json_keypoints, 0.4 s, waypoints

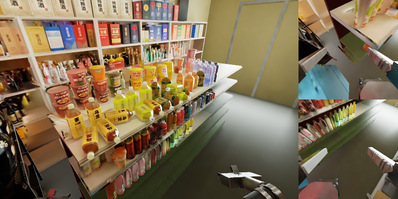R 537 -427 -86, 73 -2 -68, -1 -100 2, 78. L 505 436 -160, 73 2 -68, 1 -100 -2, 78. Base. Camera 68 0 604, 89 -4 -46, -4 -100 0
{"right": {"points": [448.5, -424.9, -4.4, 537.0, -378.5, -86.8, 536.1, -476.2, -84.9]}, "left": {"points": [416.5, 433.7, -78.7, 505.1, 387.3, -161.2, 504.3, 485.0, -159.0]}, "base": [0.0, 0.0, 0.000]}

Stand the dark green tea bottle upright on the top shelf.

{"right": {"points": [448.4, -424.9, -4.5, 537.0, -378.6, -86.8, 536.1, -476.1, -84.8]}, "left": {"points": [416.6, 433.7, -78.6, 505.0, 387.3, -161.2, 504.4, 485.0, -159.0]}, "base": [17.7, -9.2, 0.028]}
